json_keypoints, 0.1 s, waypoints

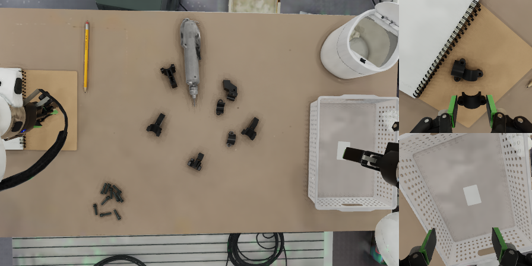R 461 -429 127, 0 0 -100, -30 -95 0, 83. L 565 334 52, 1 0 -100, 63 -78 1, 43. Camera 557 -4 803, -5 -6 -100, 0 -100 6
{"right": {"points": [461.3, -429.1, 247.4, 477.0, -379.5, 127.6, 446.0, -477.7, 127.2]}, "left": {"points": [563.9, 334.6, 171.9, 584.6, 309.6, 52.1, 544.8, 358.8, 51.7]}}

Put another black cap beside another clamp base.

{"right": {"points": [462.5, -428.4, 247.3, 477.8, -379.0, 127.4, 446.4, -477.3, 127.2]}, "left": {"points": [562.4, 334.4, 189.9, 570.0, 324.8, 69.9, 555.2, 343.1, 69.8]}}
